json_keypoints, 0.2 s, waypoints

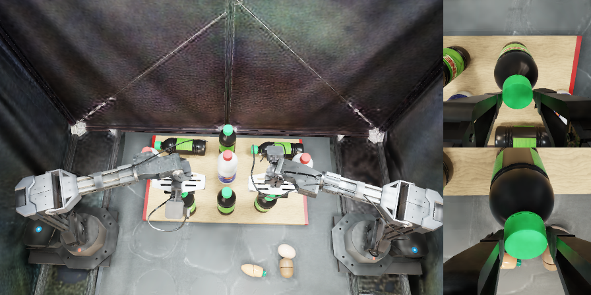R 105 -135 201, -1 1 -100, 1 -100 -1, 31. L 118 134 205, 0 2 -100, 1 100 2, 30. Camera -212 6 1238, 42 1 -91, 2 -100 0
{"right": {"points": [106.6, -135.5, 321.4, 105.2, -109.3, 201.6, 105.8, -160.1, 201.3]}, "left": {"points": [117.9, 131.4, 324.8, 117.7, 159.3, 205.4, 117.4, 109.0, 204.2]}}

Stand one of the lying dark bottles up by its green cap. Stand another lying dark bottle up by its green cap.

{"right": {"points": [108.8, -136.3, 323.3, 108.2, -113.0, 203.5, 108.4, -157.4, 203.1]}, "left": {"points": [119.7, 133.3, 325.6, 119.7, 157.1, 205.9, 119.7, 112.3, 205.4]}}
